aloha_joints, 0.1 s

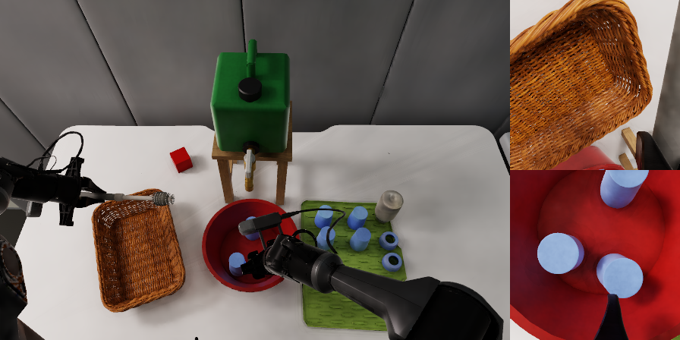R joints 50 103 -59 -18 38 44, 263 -31 111, 32 10 -94, 33 -94 1, 55. L joints 29 101 -73 -36 63 -38, 373 366 170, 30 -40 -86, 94 -3 34, 14. Camera -6 -23 896, 54 4 -84, 5 -100 -2
[0.510, 1.767, -1.278, -0.628, 1.101, -0.672, 0.14, 0.881, 1.803, -1.038, -0.308, 0.665, 0.764, 0.55]

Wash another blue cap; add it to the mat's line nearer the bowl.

[0.510, 1.767, -1.278, -0.628, 1.101, -0.672, 0.00, 0.906, 1.807, -1.056, -0.297, 0.671, 0.759, 0.56]
